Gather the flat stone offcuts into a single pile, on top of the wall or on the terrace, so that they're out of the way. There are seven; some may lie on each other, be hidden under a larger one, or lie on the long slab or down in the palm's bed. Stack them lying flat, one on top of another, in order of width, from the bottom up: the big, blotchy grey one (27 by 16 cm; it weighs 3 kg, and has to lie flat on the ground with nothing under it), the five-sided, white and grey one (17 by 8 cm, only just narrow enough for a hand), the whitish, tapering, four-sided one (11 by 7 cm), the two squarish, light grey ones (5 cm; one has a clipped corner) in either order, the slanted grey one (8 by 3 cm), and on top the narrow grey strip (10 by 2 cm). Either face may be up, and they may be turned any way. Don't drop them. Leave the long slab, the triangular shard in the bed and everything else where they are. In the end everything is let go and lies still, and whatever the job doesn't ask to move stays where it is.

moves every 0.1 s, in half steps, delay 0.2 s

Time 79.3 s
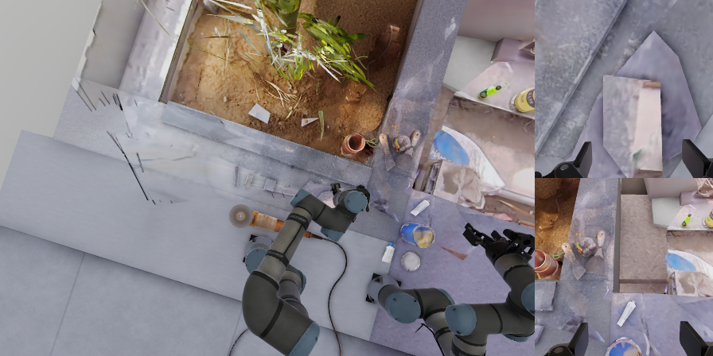C587 R677754222514587548596500473087 L574834242500600499526500403087

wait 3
L499500504500498500500
L499502521500490500500
L497504544500478500500
L493506574500462500500
L486508605500446500500
L478512636500430500500
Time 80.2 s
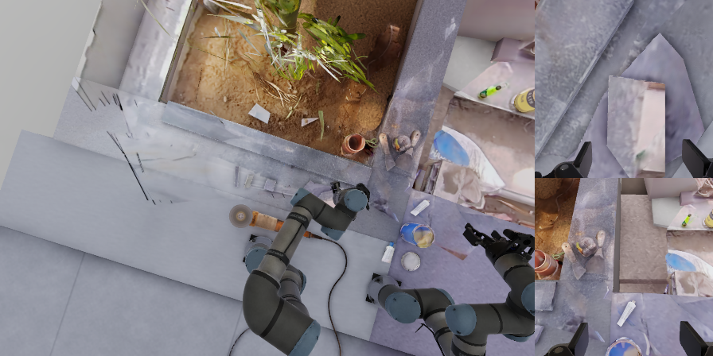C587 R677754222514587548596500473087 L574834246500600500531500405087

L465518666500416500500
L451526691500402500500
L434534712500392500500
L413542728500382500500
L393550737500374500500
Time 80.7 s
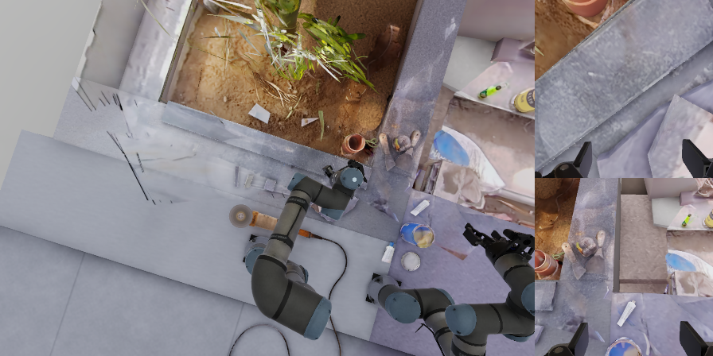C587 R677754222514587548596500473087 L569836269500600500567500426087

L410542683500402500500
L394548685500400500500
L374556687500396500500
L348568700500384500500
L372558658500408500500
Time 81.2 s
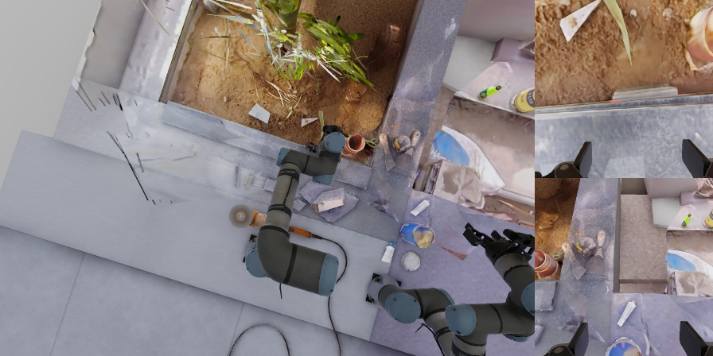C587 R677754222514587548596500473087 L557842297500600500595500469087

L356564658500402500500
L340572654500400500500
L318580658500392500500
L352566622500414500500
L344570614500414500500
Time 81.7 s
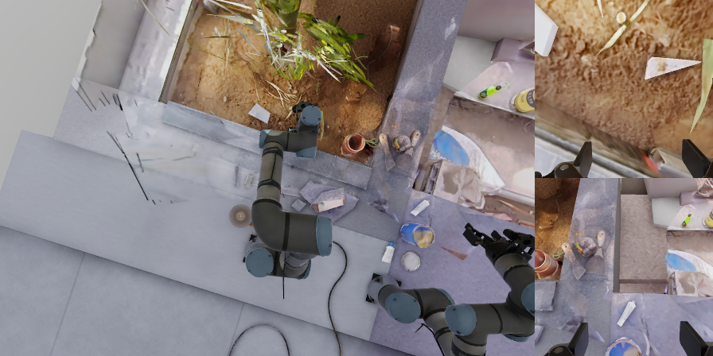C587 R677754222514587548596500473087 L533853326500600500596500528087

L341572604500416500500
L333576598500416500500
L333576590500418500500
L348570575500426500500
L373560559500440500500
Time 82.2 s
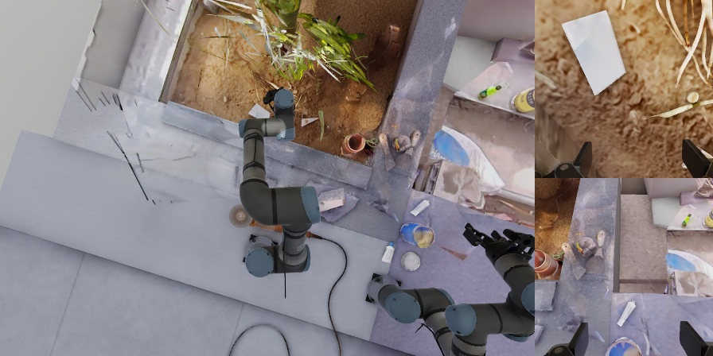C587 R677754222514587548596500473087 L508863343500600500574500567087

L405544540500456500500
L438530525500472500500
L464518514500484500500
L481510507500492500500
L490506503
